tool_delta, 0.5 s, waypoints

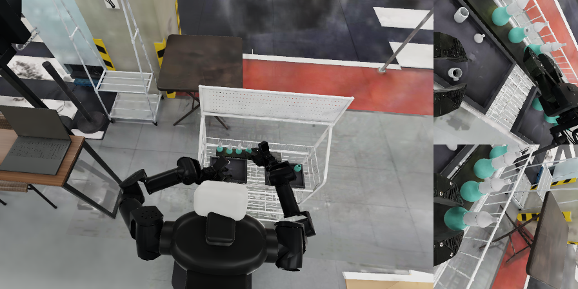R 221 1261 685, -40 59 70, 87 0 50, 37. L 92 1244 527, 55 73 39, 58 0 -82, 34. Camera 1335, 1 87 50, 100 -2 0

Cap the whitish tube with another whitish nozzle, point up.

R492499506500500500463 L502500499500501500501
